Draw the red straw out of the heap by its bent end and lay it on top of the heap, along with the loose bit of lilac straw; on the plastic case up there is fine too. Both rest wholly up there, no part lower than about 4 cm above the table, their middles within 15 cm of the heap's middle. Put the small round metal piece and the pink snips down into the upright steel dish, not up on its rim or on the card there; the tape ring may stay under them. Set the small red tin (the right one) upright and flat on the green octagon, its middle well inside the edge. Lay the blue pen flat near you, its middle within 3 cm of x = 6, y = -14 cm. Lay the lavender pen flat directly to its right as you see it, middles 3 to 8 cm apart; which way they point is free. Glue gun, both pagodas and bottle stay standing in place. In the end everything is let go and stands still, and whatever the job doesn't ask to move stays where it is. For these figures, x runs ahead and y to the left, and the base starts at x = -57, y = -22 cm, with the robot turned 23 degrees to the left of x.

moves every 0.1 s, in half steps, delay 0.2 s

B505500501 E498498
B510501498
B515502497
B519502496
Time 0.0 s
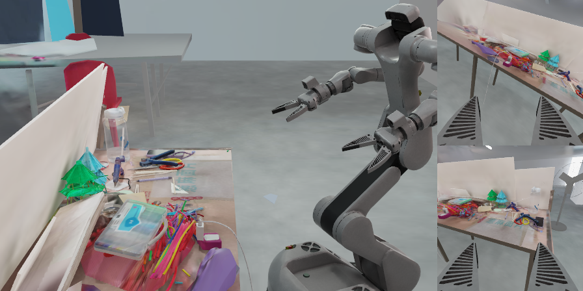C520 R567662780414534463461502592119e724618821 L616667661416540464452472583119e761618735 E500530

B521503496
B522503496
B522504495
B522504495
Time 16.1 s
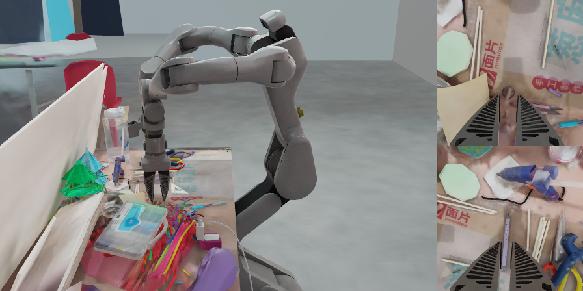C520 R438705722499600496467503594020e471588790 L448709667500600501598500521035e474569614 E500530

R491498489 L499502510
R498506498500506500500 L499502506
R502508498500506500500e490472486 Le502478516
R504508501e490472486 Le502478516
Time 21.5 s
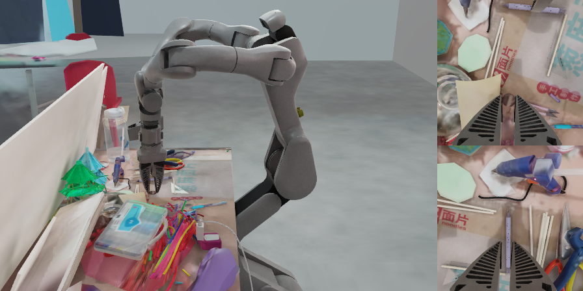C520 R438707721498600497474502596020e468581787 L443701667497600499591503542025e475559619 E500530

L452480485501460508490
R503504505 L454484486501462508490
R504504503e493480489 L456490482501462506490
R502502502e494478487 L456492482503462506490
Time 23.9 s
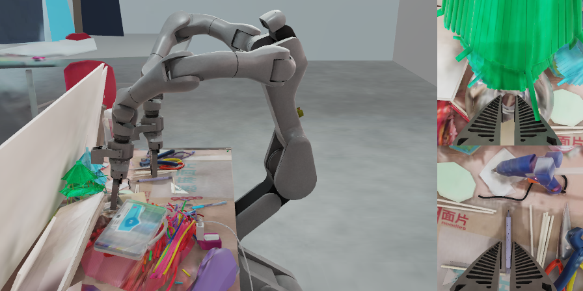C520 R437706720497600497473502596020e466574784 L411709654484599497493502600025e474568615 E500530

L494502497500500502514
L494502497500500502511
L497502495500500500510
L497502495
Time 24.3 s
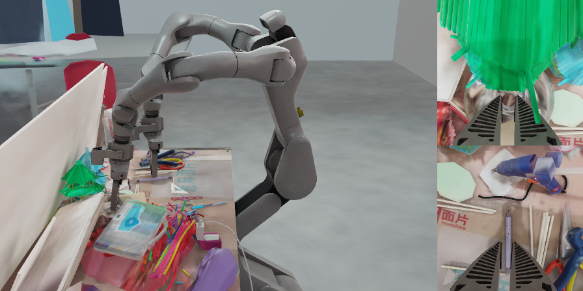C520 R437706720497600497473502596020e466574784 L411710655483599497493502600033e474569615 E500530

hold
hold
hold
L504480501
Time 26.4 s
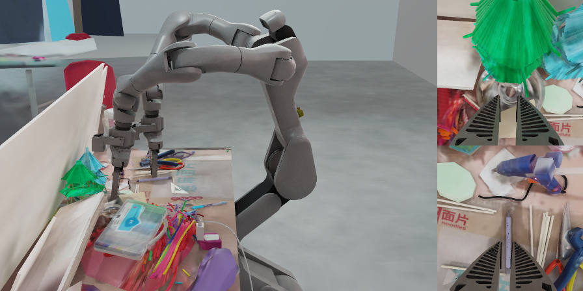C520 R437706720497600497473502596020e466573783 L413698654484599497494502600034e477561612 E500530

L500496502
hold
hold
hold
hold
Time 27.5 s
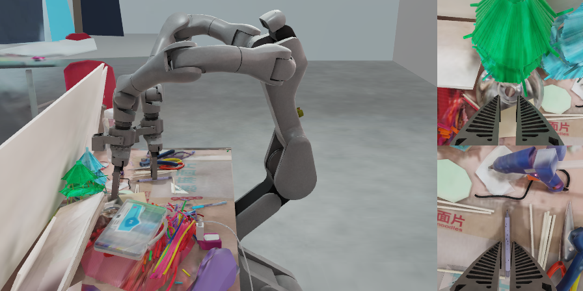C520 R437709721498600497475503597020e465575783 L413697654484599497493502600034e477560612 E500530

R502506502
R502504502
R502504502500498500495
R502504502500498500495
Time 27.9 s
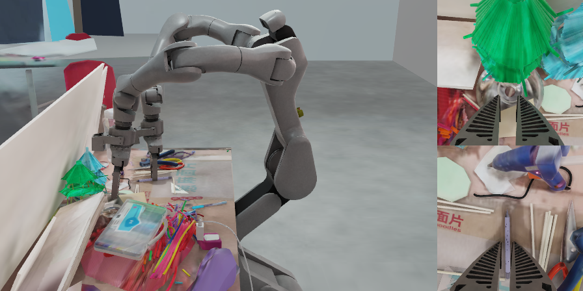C520 R437710721498600497475503597020e465575782 L413697654484599497493502600034e477560612 E500530

R502502502502500500493
R502500500502500500494
R502500498500500500495
R502500498498500500495
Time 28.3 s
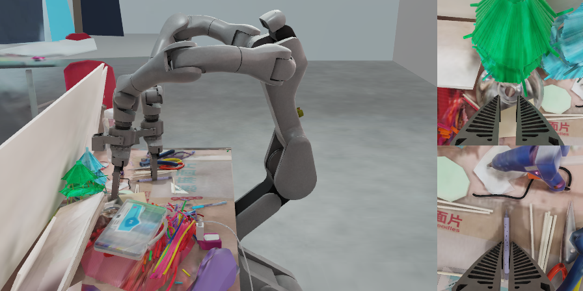C520 R436710721498600498474502597010e465575782 L413697654484599497493502600034e477560612 E500530

R502500498500500500495
R500500500500500500495
R500500500500500500495
R500500500500500500495
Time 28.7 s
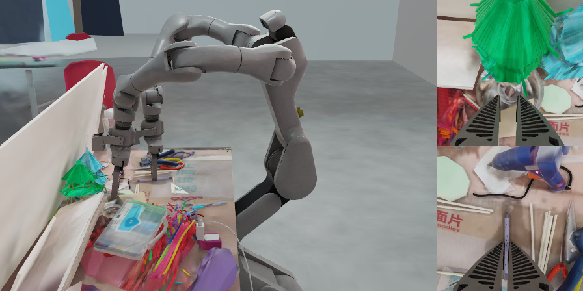C520 R437710721498600497474502597008e465575783 L413697654484599497493502600034e477560612 E500530

R500466500500500500507
R500432500
R496444499
R494476499
R498494500
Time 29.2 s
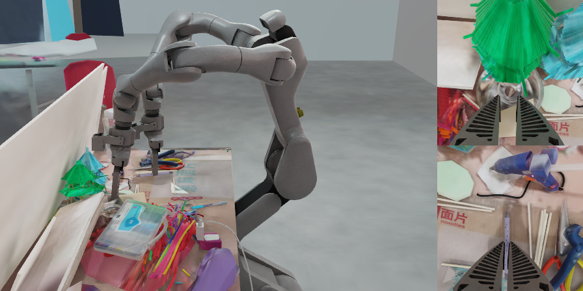C520 R437703721498600497474502597008e466572784 L413697654484599497493502600034e477560612 E500530

R500496500
R500496500
R500496500
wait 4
R527494508500496500500 L529500506500500498495
R556488516500492500500 L559500512501500496495
R560488522500492500500 L567500513501500496500
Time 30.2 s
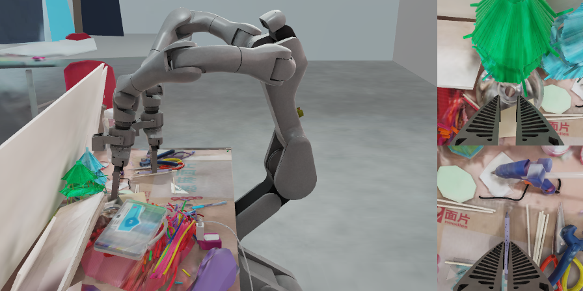C520 R439702721499600497473502596008e468570786 L415697655484599497494502600033e477560610 E500530

R554488519500492502500 L567502511501498494500
R554490519500492502500 L569504513501498494500
R558492518500492502500 L571506514501500494500
R535494513 L547504508
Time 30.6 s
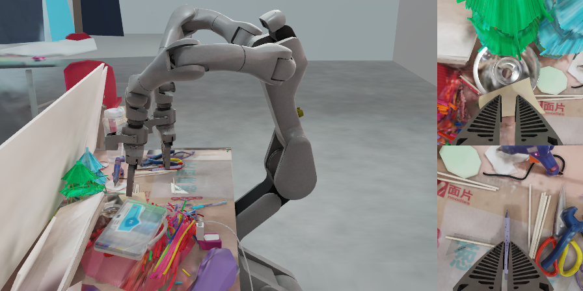C520 R453700725499600498467502594008e472568792 L429697658488599498493501600029e479558607 E500530

R539496511498494502500e516478514 L548510507501500496500e504488501
R550500519500492502500e522476517 L559516510499500496500e502490502
R554496516500492502500 L564514517501500496500
R556502516500492502500 L559516514501500496500
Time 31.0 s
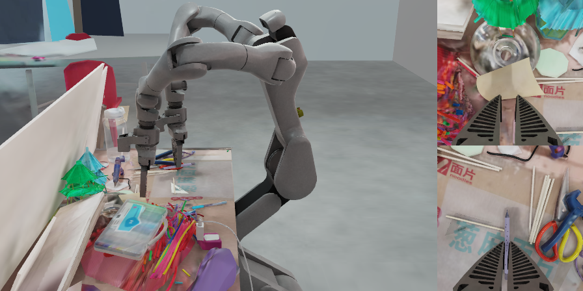C520 R464699729500600498462502592008e477566797 L440699660491600498494501600029e481557605 E500530

R562508519498492502500 L553518509501500494500
R560508516498492502500 L549518509
R559510514498492502500 L546520506501500496500
R560516516500492502500 L544518506e497500508
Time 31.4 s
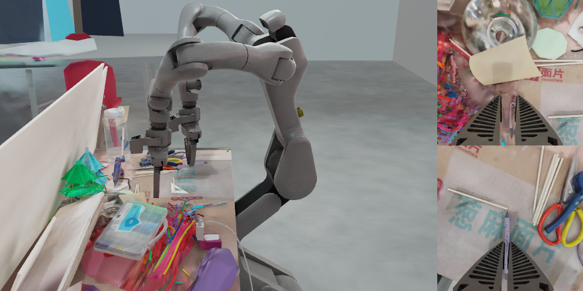C520 R476700733500600497456502590008e483566802 L451702663494600499494501600029e481557604 E500530

R557516514500492502500 L536516505501500496500e497498510
R537524507 L533512511
R524536505 L535514509501500496500
R514534504 L537514509
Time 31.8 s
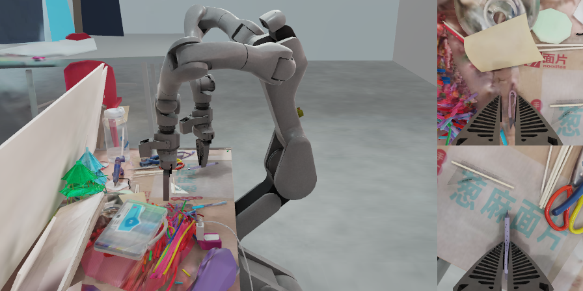C520 R486703736498600497451502587008e486569805 L458704664496600499494501600029e480557605 E500530

R508528503 L533514507
R498518502 L529512506
R496514499 L524512505500500498500
R496508499e507514505 L520510505
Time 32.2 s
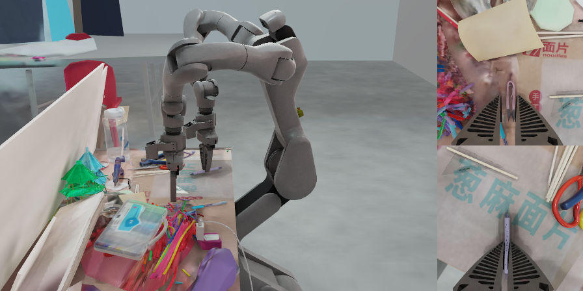C520 R489708737499600497451502587008e486573805 L464706666498600499494500600029e480558605 E500530

R496504499e511514508 L518510502
R500504502500498500514 L516508502500502498500
R498504502500498500511 L512508502
R498490502500500500506 L510506501
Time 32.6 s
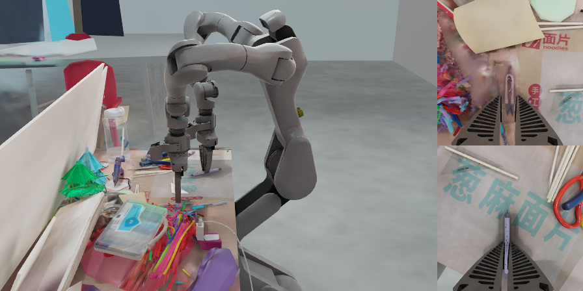C520 R488709736499600497451502587012e487574806 L468707666499600500494500600029e480559605 E500530

R500476502 L506506501
R500472500 L504504501
R498476500 L502504500
R500482500 L502504500
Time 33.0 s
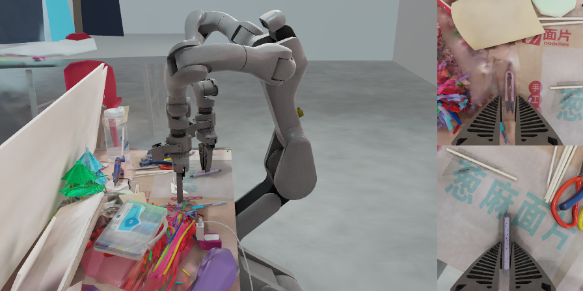C520 R488706737499600497451502587018e488573806 L469708666500600500494500600029e479560605 E500530

R502484500 L500504500
R502486500 L502504500e497496510
R502486500 Le497496510
R502488500
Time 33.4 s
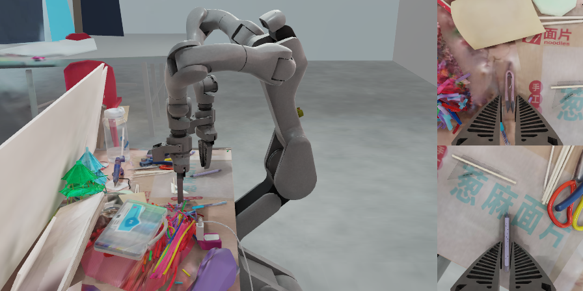C520 R488703737499600497451502587018e489571807 L470709666500600500494500600029e479560605 E500530

R504488501
R504494501
R502496500
hold
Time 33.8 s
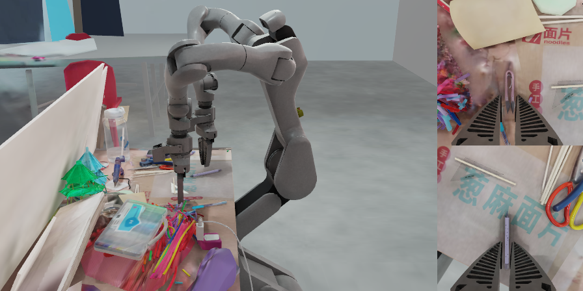C520 R488701737498600497451502587018e490570807 L469709666500600500495500600029e479559606 E500530

hold
hold
hold
hold
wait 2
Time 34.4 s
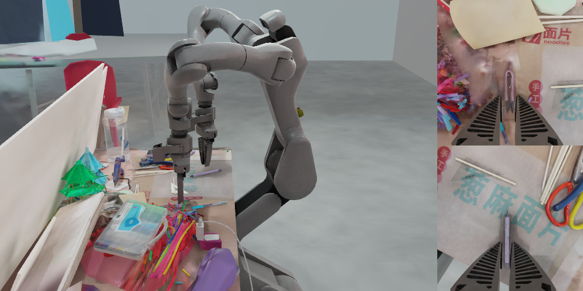C520 R488701737499600497451502587018e490569808 L469708667500600500494500600029e479559606 E500530

L500508502
L502512502
L500516500
L498514500
L496510499
L496508499
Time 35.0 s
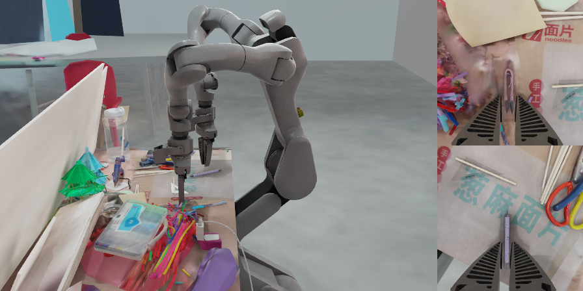C520 R488701737499600497451502587018e490570808 L470711667500600500494500600029e479560607 E500530

L496510499
L496510499
L496508499
L496506499
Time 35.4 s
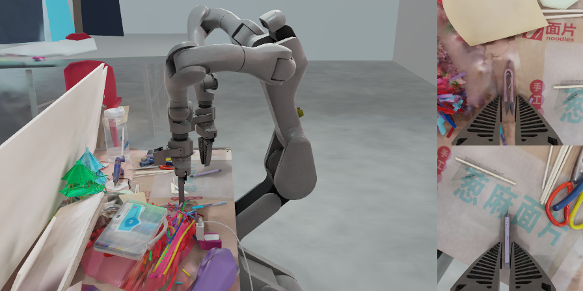C520 R488701737499600497451502587018e490570808 L470712667500600500494500600029e478561607 E500530

L496504499
L494502499
L494502499
L496502499
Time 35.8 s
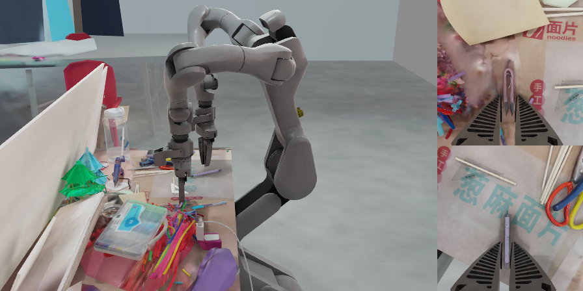C520 R488701737499600497451502587018e490570808 L470713667500600500494500600029e478562607 E500530

hold
hold
hold
hold
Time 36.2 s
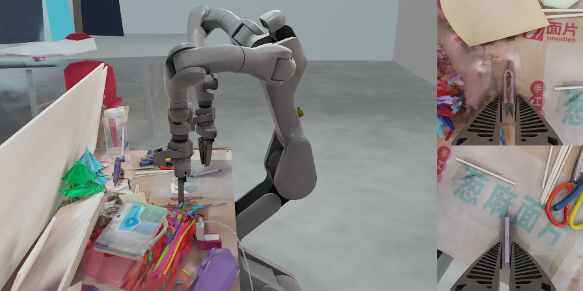C520 R488701737499600497451502587018e490570808 L470713667500600500494500600029e478562607 E500530

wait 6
L498500500500500500471
L498500500500500500471
L500500500500500500482
L502500500500500500482
L502500500500500500482
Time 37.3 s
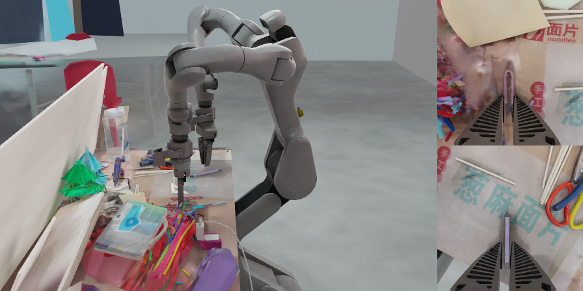C520 R488701737499600497451502587018e490570808 L470713667500600500494500600019e478561607 E500530

L500466500
L500430500
L498444500
L496478497
L502496498
L502498498
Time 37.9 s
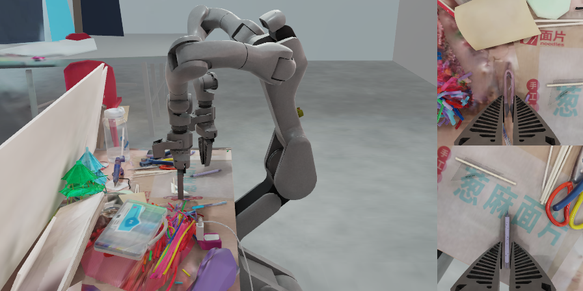C520 R488701737499600497451502587018e490570808 L469705667499600500494500600019e480556605 E500530

L502498498
L502498498
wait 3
R501500494 L476486495498516502490
R502498488 L453472488495532503490
R503496462 L439468486495534507490
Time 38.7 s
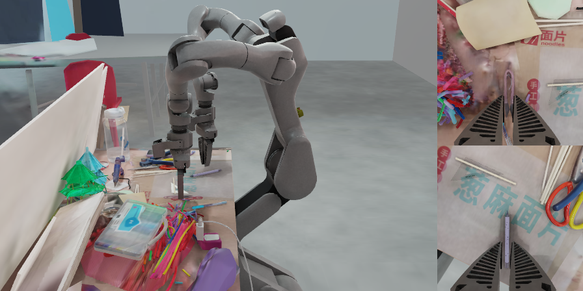C520 R488701736499600497451502587018e489570806 L469704666500600499498501600018e481555606 E500530

R504492438500504500500 L447472489497530508490
R513494433 L455476492497526506490
R515496433500504498500e420484420 L455478492497526506490e502468527
R513496431e421478411 L453480492497528506490e502468531
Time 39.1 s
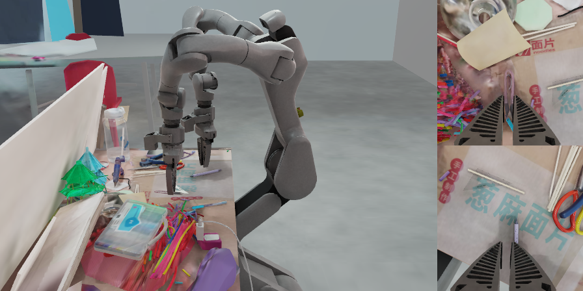C520 R487698726498600497452502588018e480570799 L460698663496600497519504598018e481550608 E500530

R503494432500502500500 L451480489497526508490
R507498432 L451486487495526505490
R504502430502504500500e448496406 L453490488495526505490
R505502432502506500500e453490403 L453490490495526505490
